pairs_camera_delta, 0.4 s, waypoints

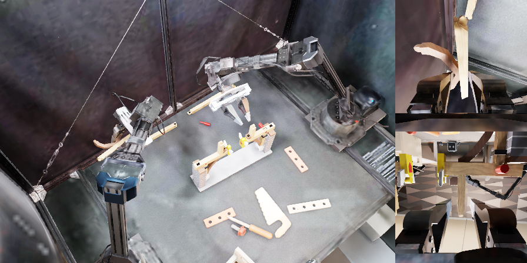R 156 -39 1209, 49 81 -30, 86 -42 27, 24. L -273 42 1227, -61 56 56, 64 76 -7, 22. Camera 1215, 0 -52 -86

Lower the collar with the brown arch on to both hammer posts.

R: position x=+0 y=+0 z=+0 grip=+1 | L: position x=+14 y=-68 z=-42 rotation rx=-14.7 ry=+4.4 rz=+34.9 grip=-22
